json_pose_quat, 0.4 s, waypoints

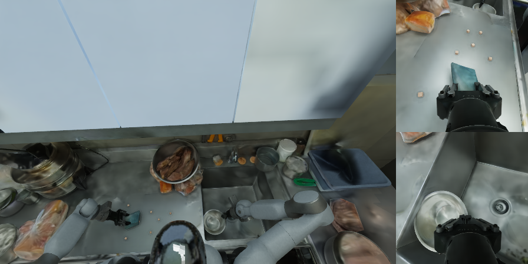R 316 -219 313, 19 31 -93, 38 -90 -22, 2. L 304 367 378, 2 -59 -81, -96 -23 14, 39. Camera -65 -51 1569, 68 -3 -73, -5 -100 -1
{"right": {"position": [0.316, -0.219, 0.313], "rotation": [0.139, -0.966, -0.180, -0.122], "gripper": 0.002}, "left": {"position": [0.304, 0.367, 0.378], "rotation": [0.241, 0.759, -0.573, 0.194], "gripper": 0.039}}

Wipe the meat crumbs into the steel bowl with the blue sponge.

{"right": {"position": [0.316, -0.218, 0.313], "rotation": [0.145, -0.965, -0.181, -0.124], "gripper": 0.000}, "left": {"position": [0.299, 0.287, 0.378], "rotation": [0.244, 0.757, -0.576, 0.192], "gripper": 0.025}}
